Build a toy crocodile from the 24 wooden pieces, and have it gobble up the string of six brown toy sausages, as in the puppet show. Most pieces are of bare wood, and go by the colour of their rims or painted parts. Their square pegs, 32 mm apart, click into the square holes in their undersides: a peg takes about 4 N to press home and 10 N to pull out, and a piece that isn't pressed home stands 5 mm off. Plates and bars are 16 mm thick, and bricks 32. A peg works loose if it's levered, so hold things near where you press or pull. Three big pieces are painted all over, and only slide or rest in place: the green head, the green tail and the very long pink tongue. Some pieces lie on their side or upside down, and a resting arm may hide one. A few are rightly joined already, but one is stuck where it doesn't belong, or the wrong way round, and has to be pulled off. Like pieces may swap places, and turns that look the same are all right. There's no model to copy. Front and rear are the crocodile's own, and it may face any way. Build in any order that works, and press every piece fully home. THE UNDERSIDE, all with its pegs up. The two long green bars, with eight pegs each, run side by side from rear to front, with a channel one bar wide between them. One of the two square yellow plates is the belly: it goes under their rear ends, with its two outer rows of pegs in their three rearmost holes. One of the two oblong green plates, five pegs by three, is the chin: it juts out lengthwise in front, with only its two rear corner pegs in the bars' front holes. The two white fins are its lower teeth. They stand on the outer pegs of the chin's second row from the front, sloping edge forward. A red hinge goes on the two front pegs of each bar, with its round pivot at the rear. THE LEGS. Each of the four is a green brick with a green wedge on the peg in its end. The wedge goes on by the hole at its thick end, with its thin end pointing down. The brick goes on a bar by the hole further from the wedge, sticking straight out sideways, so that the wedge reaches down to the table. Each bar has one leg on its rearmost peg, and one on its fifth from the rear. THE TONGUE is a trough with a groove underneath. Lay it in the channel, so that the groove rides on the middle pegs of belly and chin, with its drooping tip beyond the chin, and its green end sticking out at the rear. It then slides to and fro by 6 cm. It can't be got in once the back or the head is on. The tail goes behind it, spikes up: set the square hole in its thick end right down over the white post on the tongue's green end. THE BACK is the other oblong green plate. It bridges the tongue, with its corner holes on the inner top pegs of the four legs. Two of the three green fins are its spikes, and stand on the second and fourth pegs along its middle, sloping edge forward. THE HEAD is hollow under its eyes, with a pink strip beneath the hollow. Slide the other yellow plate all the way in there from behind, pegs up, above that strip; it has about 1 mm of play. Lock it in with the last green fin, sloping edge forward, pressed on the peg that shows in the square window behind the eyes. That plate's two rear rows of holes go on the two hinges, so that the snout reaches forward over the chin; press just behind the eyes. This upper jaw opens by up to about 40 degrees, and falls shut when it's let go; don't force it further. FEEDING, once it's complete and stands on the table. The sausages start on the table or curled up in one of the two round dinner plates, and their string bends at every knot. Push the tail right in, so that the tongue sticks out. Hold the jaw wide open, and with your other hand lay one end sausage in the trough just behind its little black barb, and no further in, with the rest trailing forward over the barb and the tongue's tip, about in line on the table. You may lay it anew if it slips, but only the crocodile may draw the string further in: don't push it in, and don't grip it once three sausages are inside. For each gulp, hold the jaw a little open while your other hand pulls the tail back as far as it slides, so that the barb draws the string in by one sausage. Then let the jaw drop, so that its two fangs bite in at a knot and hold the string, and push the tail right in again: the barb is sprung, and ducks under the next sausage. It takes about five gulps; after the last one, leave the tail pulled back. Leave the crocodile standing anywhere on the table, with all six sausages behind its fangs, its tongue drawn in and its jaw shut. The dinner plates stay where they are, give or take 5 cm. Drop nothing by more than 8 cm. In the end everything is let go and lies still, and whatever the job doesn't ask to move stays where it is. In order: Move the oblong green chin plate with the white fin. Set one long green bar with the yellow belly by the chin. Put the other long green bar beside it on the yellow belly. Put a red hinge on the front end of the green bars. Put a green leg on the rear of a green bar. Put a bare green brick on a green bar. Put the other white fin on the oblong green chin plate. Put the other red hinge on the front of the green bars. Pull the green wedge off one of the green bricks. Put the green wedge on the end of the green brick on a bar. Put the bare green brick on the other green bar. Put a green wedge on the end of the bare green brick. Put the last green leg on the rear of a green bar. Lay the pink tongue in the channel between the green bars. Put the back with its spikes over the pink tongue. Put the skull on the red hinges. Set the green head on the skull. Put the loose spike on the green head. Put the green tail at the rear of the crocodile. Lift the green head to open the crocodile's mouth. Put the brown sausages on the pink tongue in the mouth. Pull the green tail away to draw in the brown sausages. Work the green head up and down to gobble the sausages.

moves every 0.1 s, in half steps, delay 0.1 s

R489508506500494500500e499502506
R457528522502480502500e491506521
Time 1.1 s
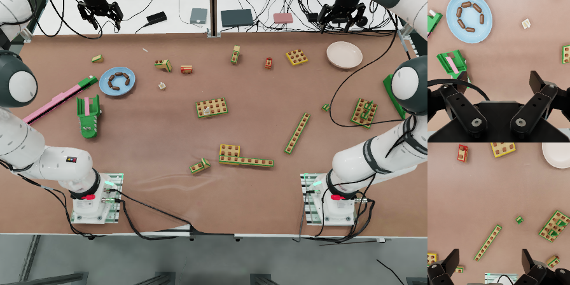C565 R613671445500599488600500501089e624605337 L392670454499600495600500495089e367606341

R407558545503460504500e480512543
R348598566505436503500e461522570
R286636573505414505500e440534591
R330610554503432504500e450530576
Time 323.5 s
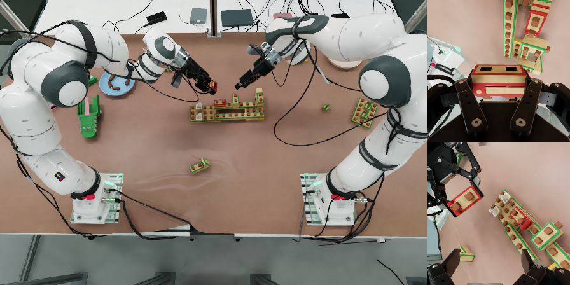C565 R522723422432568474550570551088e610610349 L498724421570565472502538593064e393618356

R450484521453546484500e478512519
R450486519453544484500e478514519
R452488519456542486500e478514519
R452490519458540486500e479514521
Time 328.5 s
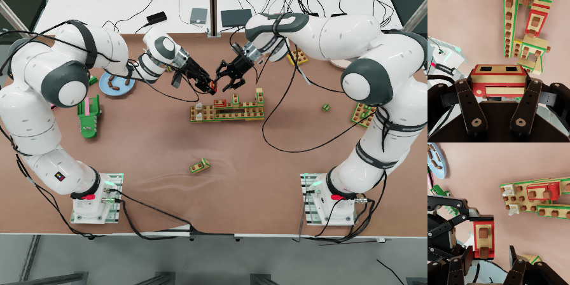C565 R500719420430564469571564471056e601615354 L498724421571565472502538593064e393618356

R454520517503504510500
R454522517503504508500
R458520518503504508500
R462518519505504507500
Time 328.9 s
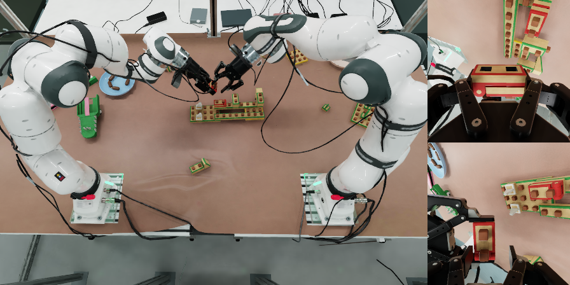C565 R498720420430564469571564471056e601616354 L498724421571565472502538593064e393618356

R465514521505504507500
R467512521505504507500
R466512519503504508500
R466512519503504508500
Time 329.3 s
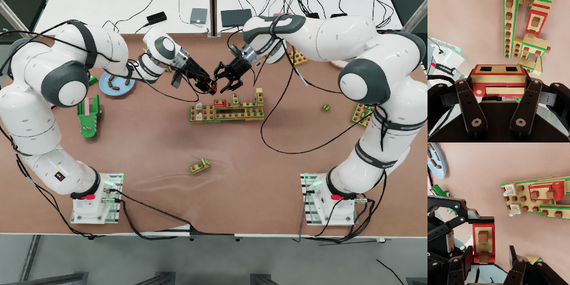C565 R498720420429564469571565471056e600616355 L498724420570565472502538593064e393618356

R470512516503502506460
R480512513503500504460
R489506510502500502460
R499500506500500502462
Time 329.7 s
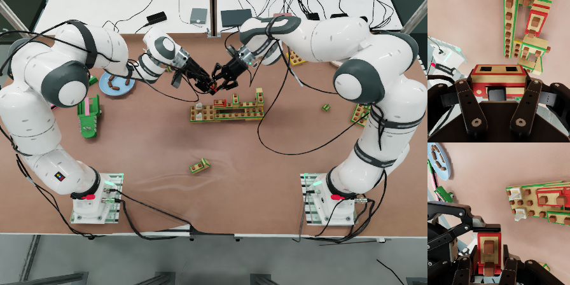C565 R493722422427562471569567472032e598618356 L497724421570565472502538593064e393618356

R505496503500500500468 L504498497
R504496501500500500468 L506496497
R506496501500500500468 L506496497
R506496501 L506496497
R506496501 L506496497
R504496501 L503496495
R504496499 L503496495
R504496499 L503496495
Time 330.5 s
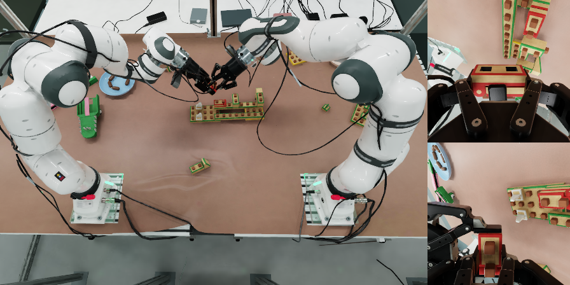C565 R493722422427562470569567472032e598618357 L497724421570565473501537593064e393618356

R504496499 L503498495
R504496499 L503498495
R504496499 L503498495
L501498496
L501498496
L501500496
L501500496
L501500496500502500514
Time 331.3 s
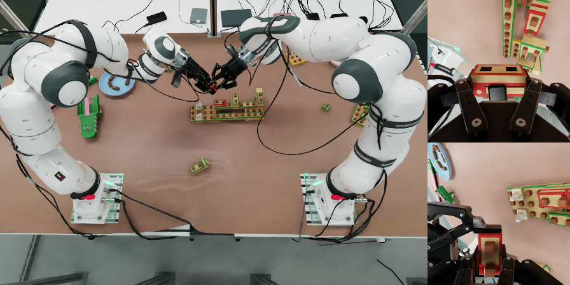C565 R494722422427562470569567472032e598618357 L498724421571565473501537593064e393618356

L501500496498502500511
L501500496498502500511
L500500498500500502507
L495502505
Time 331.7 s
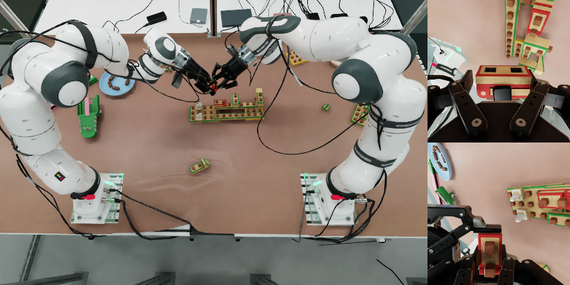C565 R494722423427562470569567472032e598618357 L498724420570565472503538593076e393618356

L495502505
L495502505
L495502505
L495502505
L495502505
L497502505
L485492508
R499502496 L475482512
R499502496 L460466518
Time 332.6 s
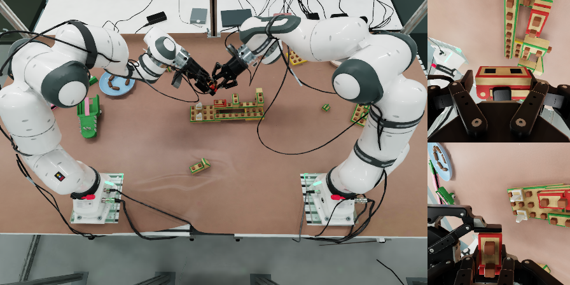C565 R494721423427562471569567472032e598618357 L498724420570566472502537593076e392618355

R499502494 L446450520
R499502494 L432422522498500498512
R499500494 L421402523498500498512
L435422513498500498512
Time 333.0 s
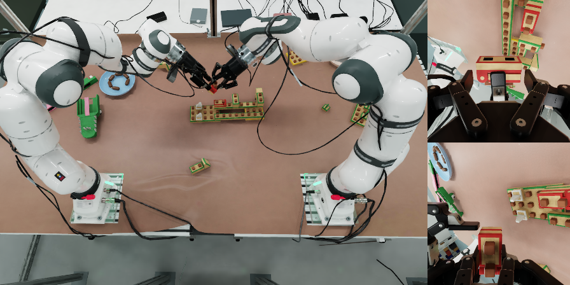C565 R494722422427562471569567472032e598618357 L491715425569567472502537593087e389615353

L456450504
L477482493
L488502490
L491508491
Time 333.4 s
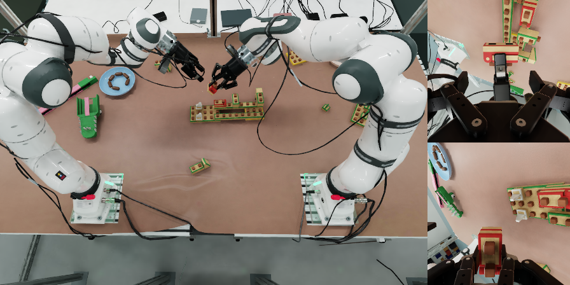C565 R494722422427562471569567472032e598618357 L486708426570566473501537593088e385613351

L493506493
L495502495
L496498499
L498496500
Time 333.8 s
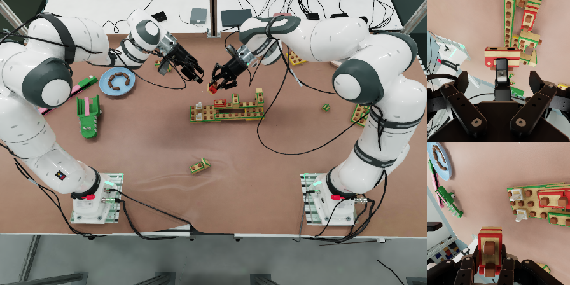C565 R494722422427562471569567472032e598618357 L486709425569566472501538593088e385613351

L498494502
L498494500
L500496500
hold
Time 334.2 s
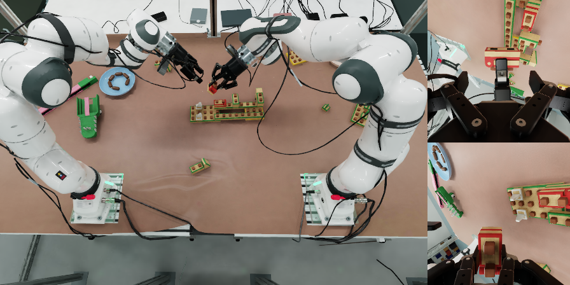C565 R494722422427562471569567472032e598618357 L485709425570566472501538592088e385613351

hold
hold
hold
hold
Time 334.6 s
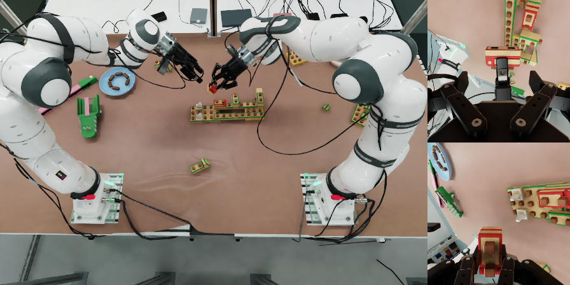C565 R494722422427562471569567472032e598618357 L486709425570566472502538593088e385613351

hold
hold
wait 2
L498504500502500498500e500500500
L492522497506506497500e501502504
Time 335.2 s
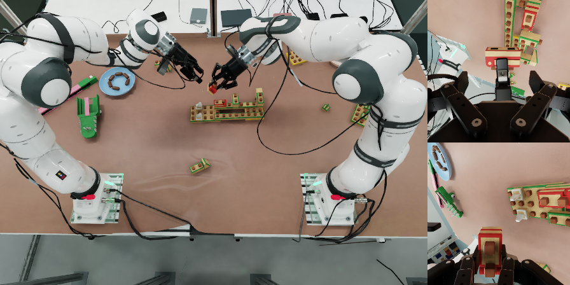C565 R494722422427562471569567472032e598618357 L485709425570566472502537593088e384613351

L483548492512514496500e503506510
L472576488520522497500e506510517
L463602483524528497500e510514525
L457624480528534496500e515520532
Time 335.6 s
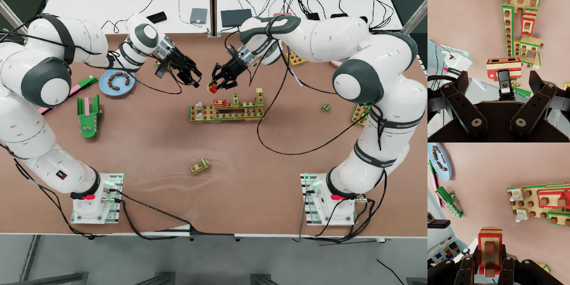C565 R494722422427562471569567471032e598618357 L481716422568567470513529595088e384613352

L452638476530538496500e518524538
L450642473531542494500e518528542
L449636471531542494500e518528542
L451624471527540494500e516528540
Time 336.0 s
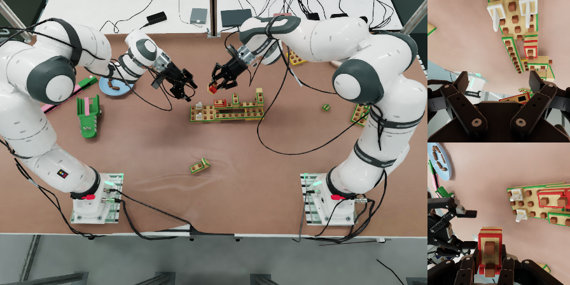C565 R494722422427562471569567471032e598618357 L472735416564570467535513593088e385615355

L458606472523536495500e513524536
L467586478520528495500e512522531
L478562487514520498500e509518523
L490540497508512499500e508514517
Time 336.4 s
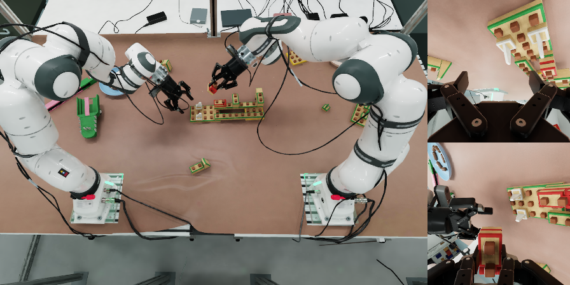C565 R494722422427562471569567471032e598618357 L465748411560571464550502587088e386617358

L499524506506506501500
L503516510
L504516512
L503516510
